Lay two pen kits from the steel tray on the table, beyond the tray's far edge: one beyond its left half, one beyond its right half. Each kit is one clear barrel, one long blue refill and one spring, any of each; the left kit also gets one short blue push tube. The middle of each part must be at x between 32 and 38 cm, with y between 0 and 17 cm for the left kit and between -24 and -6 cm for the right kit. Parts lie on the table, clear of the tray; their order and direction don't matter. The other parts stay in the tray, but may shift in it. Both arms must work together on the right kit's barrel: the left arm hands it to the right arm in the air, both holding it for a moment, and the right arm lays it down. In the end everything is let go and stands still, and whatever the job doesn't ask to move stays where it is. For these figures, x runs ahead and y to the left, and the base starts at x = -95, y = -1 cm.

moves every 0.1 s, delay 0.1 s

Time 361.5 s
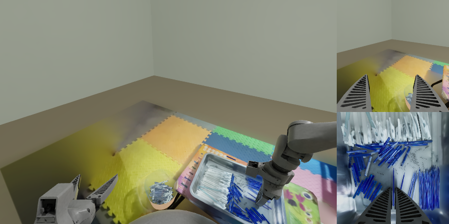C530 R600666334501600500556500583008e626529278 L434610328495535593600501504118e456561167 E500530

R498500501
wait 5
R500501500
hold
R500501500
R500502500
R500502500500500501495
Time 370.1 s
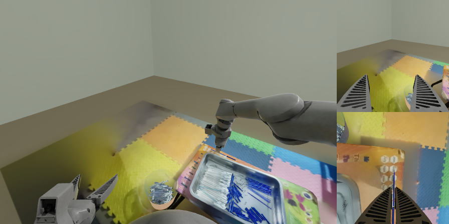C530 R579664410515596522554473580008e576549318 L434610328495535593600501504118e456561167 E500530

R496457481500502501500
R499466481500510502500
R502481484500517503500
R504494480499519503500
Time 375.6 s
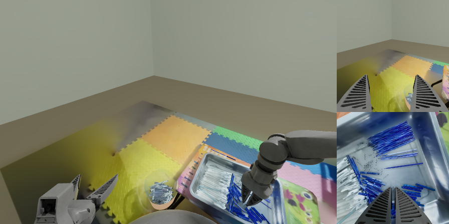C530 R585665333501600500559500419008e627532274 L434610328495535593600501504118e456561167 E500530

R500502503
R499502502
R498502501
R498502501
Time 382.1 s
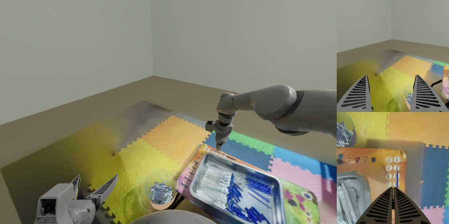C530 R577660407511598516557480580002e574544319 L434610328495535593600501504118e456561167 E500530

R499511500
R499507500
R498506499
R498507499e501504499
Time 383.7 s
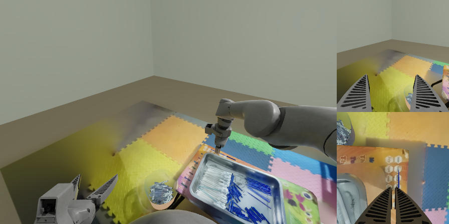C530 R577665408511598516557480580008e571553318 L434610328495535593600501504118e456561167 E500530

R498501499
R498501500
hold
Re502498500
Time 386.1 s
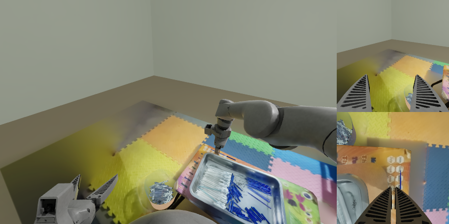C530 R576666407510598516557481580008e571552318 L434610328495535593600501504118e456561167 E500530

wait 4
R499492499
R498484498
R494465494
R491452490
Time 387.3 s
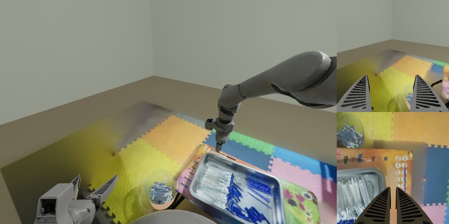C530 R572651397510599514559483579014e581524319 L434610328495535593600501504118e456561167 E500530

R483495468497503503500
R482498467497503503500
R488498480
R488499480499502502500
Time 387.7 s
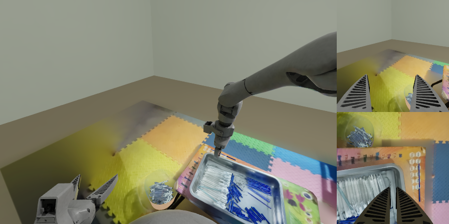C530 R566649385507599510562488577014e585517317 L434610328495535593600501504118e456561167 E500530

R484501473498502502500
R482501466497502503500e513497494
R488500479498502502500e510500496
R490501478498502502500
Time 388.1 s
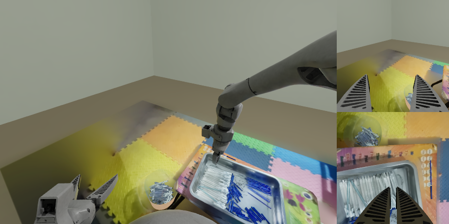C530 R561649375505600507564491576014e588515316 L434610328495535593600501504118e456561167 E500530

R485502472499502502500
R481502466498502502500
R487501480
R488502481499501502500
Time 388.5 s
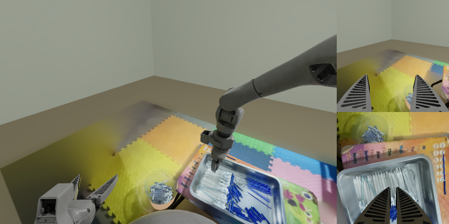C530 R557651364504600505567494574014e592514314 L434610328495535593600501504118e456561167 E500530

R485503473
R480503467499502502500
R485501481
R486502483499501502500
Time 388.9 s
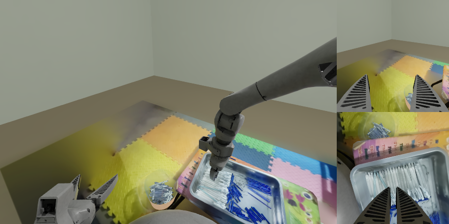C530 R552652353503600503568496573014e594513312 L434610328495535593600501504118e456561167 E500530

R484504480499501503500
R484504478499501503500
R487503482499502502500
R490502488
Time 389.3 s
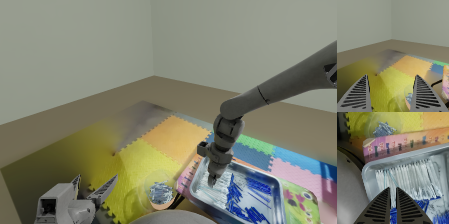C530 R548653345501600501569498572014e595513312 L434610328495535593600501504118e456561167 E500530

R493506494
R494509496e502510501
R495510495e502511501
R496509495
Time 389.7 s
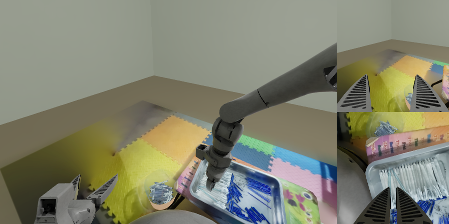C530 R546655343501600501570499571014e596514312 L434610328495535593600501504118e456561167 E500530

R497507497
R496507499
R496507499
R496507499
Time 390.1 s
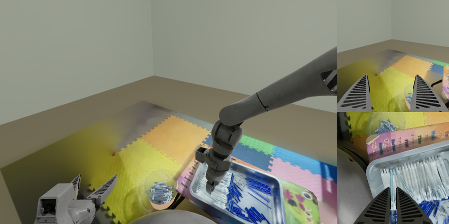C530 R546658341500600501570499571014e596517312 L434610328495535593600501504118e456561167 E500530

R497505500
R497503500
R498502501
R498502501
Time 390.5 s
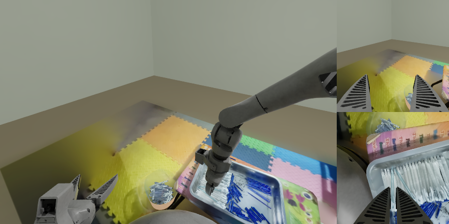C530 R546659341500600501570499571014e596518312 L434610328495535593600501504118e456561167 E500530

R498502501
R498501501
R498501501
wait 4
R499502501
R499504501
R499505500
R499506500
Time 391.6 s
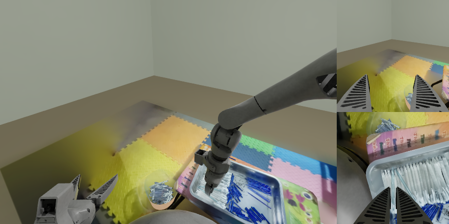C530 R545661341500600501570499571014e595518313 L434610328495535593600501504118e456561167 E500530

R499506501
R500506501
R500504500
R500503500
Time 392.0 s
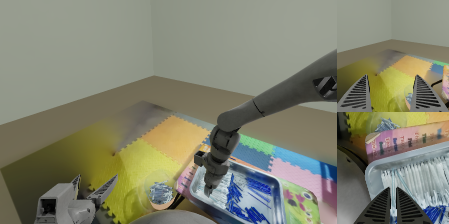C530 R545663341500600501570499571014e595520313 L434610328495535593600501504118e456561167 E500530

R500503500
R500503500
R501502500
R501502501
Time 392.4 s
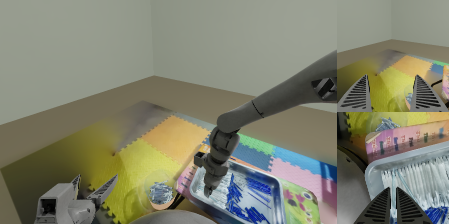C530 R544664341500600501570500571014e594521313 L434610328495535593600501504118e456561167 E500530

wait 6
R501501500
hold
R500501500
R500501499499499500495
R500501499499499500495
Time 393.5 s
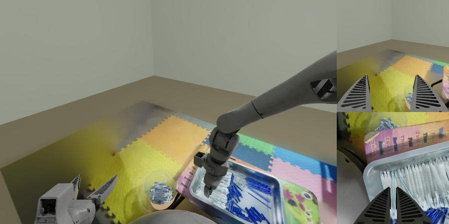C530 R545664341500600501570499571013e594521313 L434610328495535593600501504118e456561167 E500530

R501501499500500500495
R501500498500500500495
R500500498500500500495
R500500499499500500495
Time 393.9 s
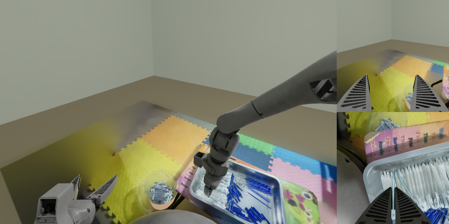C530 R545664341500600501570499572006e594521313 L434610328495535593600501504118e456561167 E500530

R500500500499500500495
R500500500500500500495
R500496499500500500508
R500492499
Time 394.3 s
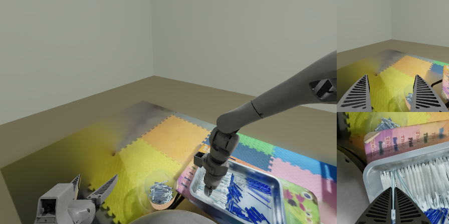C530 R545664341500600501570500572006e594521313 L434610328495535593600501504118e456561167 E500530

R500481500
R500472500
R500480502
R499491503
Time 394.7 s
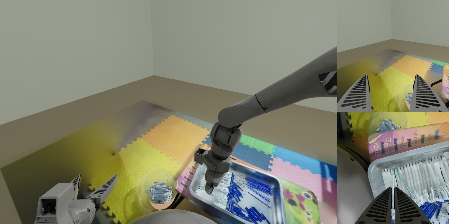C530 R545658341500600501570500572006e595517312 L434610328495535593600501504118e456561167 E500530

R498497500
R498498500
R498498500
R499498501
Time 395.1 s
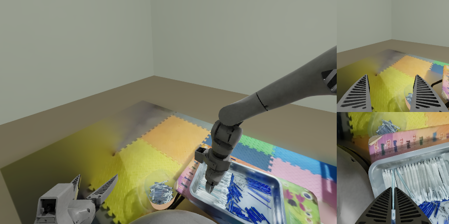C530 R545657341500600501570500572006e596516312 L434610328495535593600501504118e456561167 E500530

hold
hold
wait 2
R504499505
R509498511500499500500
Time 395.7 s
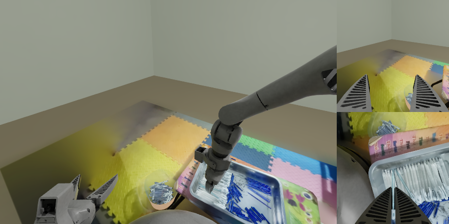C530 R545656341500600500570500572006e596516312 L434610328495535593600501504118e456561167 E500530

R519496521502497499500
R525495527502496498500
R524495525502497498500
R524495526502497499500
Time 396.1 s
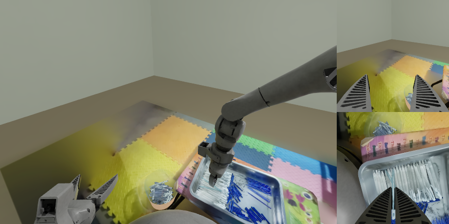C530 R551655349500600502567498574006e596515311 L434610328495535593600501504118e456561167 E500530

R526495527501497499500
R527495528501497498500
R526496528502497498500
R526497528502497498500
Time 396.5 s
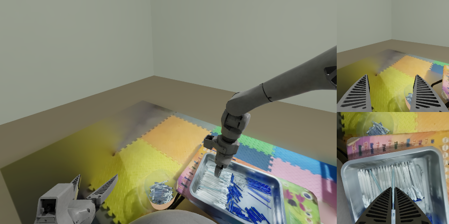C530 R560653359501600503564497577006e597515311 L434610328495535593600501504118e456561167 E500530

R525497528502497498500
R524498529502497499500
R525500528
R525501527501498499500
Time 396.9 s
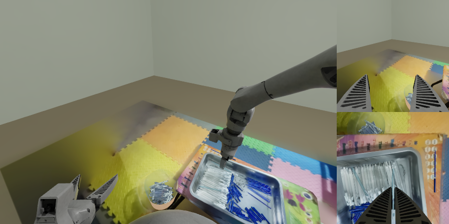C530 R569651371503600506561494579006e596515311 L434610328495535593600501504118e456561167 E500530

R525502527
R525503528500498499500
R525503527501498499500
R524504527501497499500
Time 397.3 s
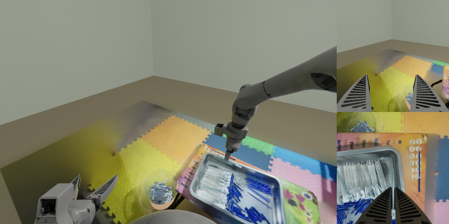C530 R579650382503600506560493580006e594519313 L434610328495535593600501504118e456561167 E500530

R525505527500497499500
R525506526500497498500
R520516520
R515523514
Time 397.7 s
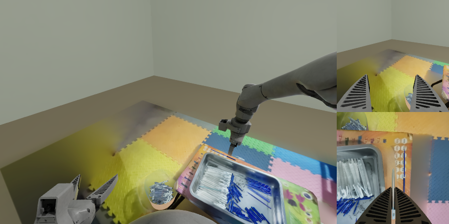C530 R588651393504600508558492581006e591526315 L434610328495535593600501504118e456561167 E500530

R512524509
R508522504
R504521500
R502518498
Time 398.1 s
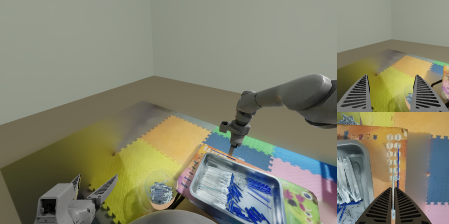C530 R591658397504600508558491581006e587537316 L434610328495535593600501504118e456561167 E500530

R501515498
R501512499
R501510499
R501508499
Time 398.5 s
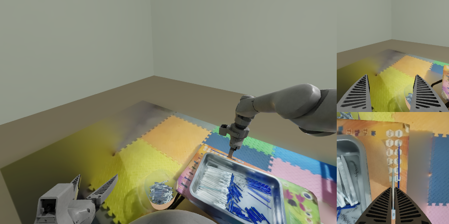C530 R592663397504600507558491581006e586542316 L434610328495535593600501504118e456561167 E500530

R500508498
R500507498
R500506499
R501505500
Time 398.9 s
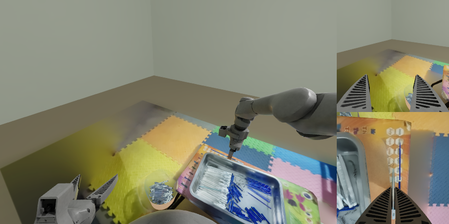C530 R592665397504600507558492581006e585544316 L434610328495535593600501504118e456561167 E500530

R500505499
R500505498
R500504499
R500503499500499500514
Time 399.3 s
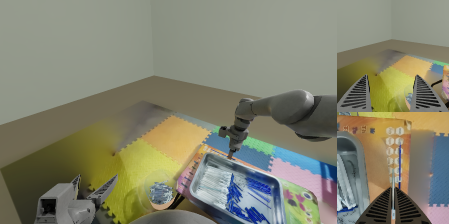C530 R592666397504600507558492581006e585545316 L434610328495535593600501504118e456561167 E500530

R500502499500499500510e503500499
R501502499500499499505
R504501500
R502501499
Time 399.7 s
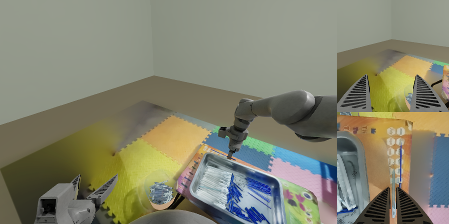C530 R591666397504600507558492581015e585545316 L434610328495535593600501504118e456561167 E500530

hold
hold
hold
hold
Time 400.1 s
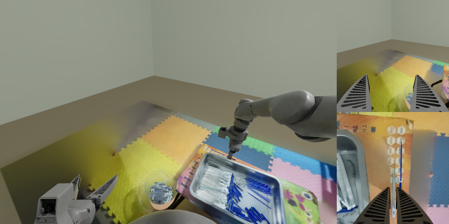C530 R592666396505600507557491582015e585545316 L434610328495535593600501504118e456561167 E500530

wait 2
R499492500
R499484499
R500468495501500501495
R501456489501500501495
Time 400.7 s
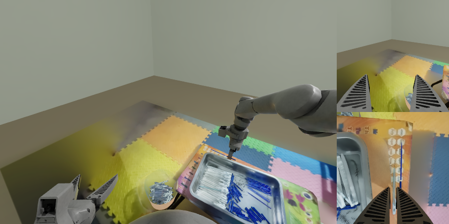C530 R592663396505600507557491582014e587540316 L434610328495535593600501505118e456561167 E500530

R503464479500503501500
R505480471499505502500
R506491465498505502500
R507495464498505502500
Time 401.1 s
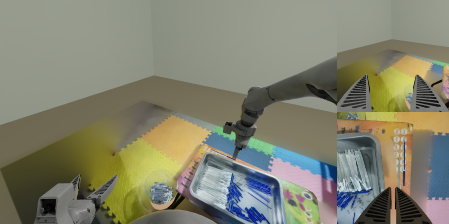C530 R593652386505600507559492580010e597523312 L434610328495535593600501504118e456561167 E500530

R506498463498505502500
R507500462499505502500
R506501463499505503500e526494476
R506502462498505503500e526498476
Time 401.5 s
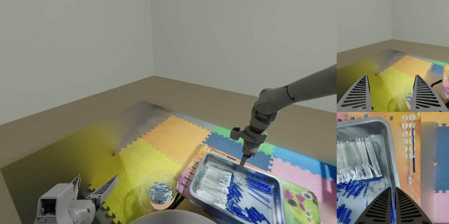C530 R597652372503600504564495577010e606517305 L434610328495535593600501504118e456561167 E500530

R507503463499504502500
R507504464499503501500
R507505464499503501500
R506506464499503502500
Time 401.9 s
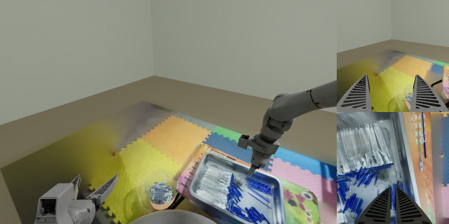C530 R600653357502600503567497574010e615516295 L434610328495535593600501504118e456561167 E500530

R505507464499504502500e521512471
R505506470499503501500e519516472
R504507473499503501500
R503506478499503501500
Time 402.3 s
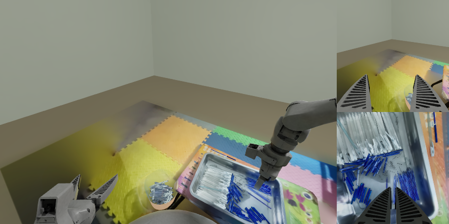C530 R602656345501600501570499571010e622519286 L434610328495535593600501504118e456561167 E500530

R502504485
R502507492e505512490
R501509495e504514493
R500513490
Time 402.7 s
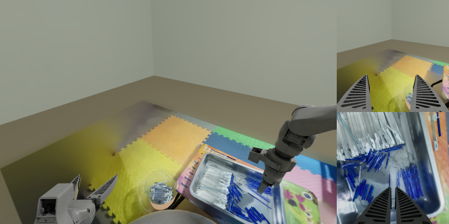C530 R603657341500600502571498570010e624522281 L434610328495535593600501504118e456561167 E500530

R500511491
R500508496
R499507498
R499507498
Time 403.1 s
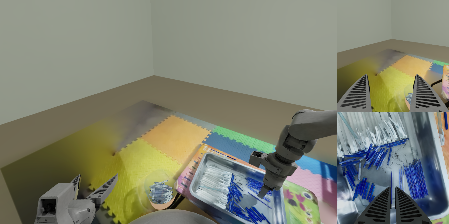C530 R603661338500600501571499570010e625525280 L434610328495535593600501504118e456561167 E500530

R500507498
R500506499e501507497
R500504500e501506497
R501503495
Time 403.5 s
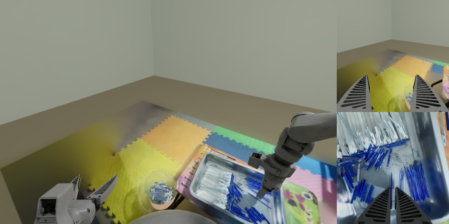C530 R603662339500600502571499570010e625526280 L434610328495535593600501504118e456561167 E500530

R500502496
R500501497
R499501498
hold
hold
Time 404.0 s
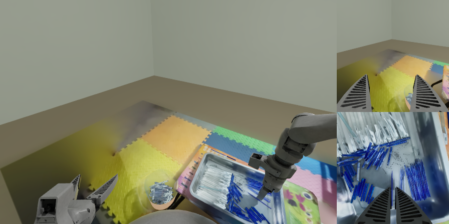C530 R604663338500600501571499570010e625527280 L434610328495535593600501504118e456561167 E500530

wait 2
R499503499
R499505499
R499504500
R499503502
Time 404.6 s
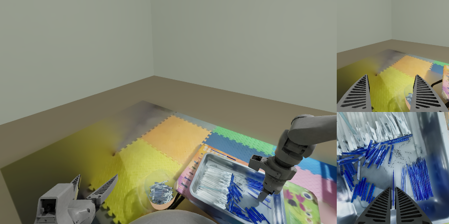C530 R604664337500600500571500570010e625527280 L434610328495535593600501504118e456561167 E500530

R498504502
R498503502
R498503502
R498503502
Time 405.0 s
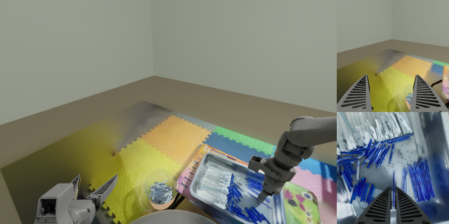C530 R603666336500600500571500570010e625528280 L434610328495535593600501504118e456561167 E500530

R499503502
R499502502
R498501503
R498501503
